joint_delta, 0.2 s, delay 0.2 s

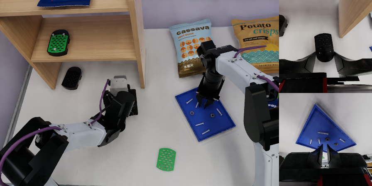R joints 16 128 97 -62 0 41, 364 -177 27, -4 -1 -100, -43 -90 2, 14. L joints -37 102 41 22 -32 -23, 371 130 39, 85 4 -52, 5 -100 0, 66. Camera -14 -12 852, 46 9 -88, 4 -100 -8

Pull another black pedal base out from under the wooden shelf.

R483429439510502243504 L532379391533692647459
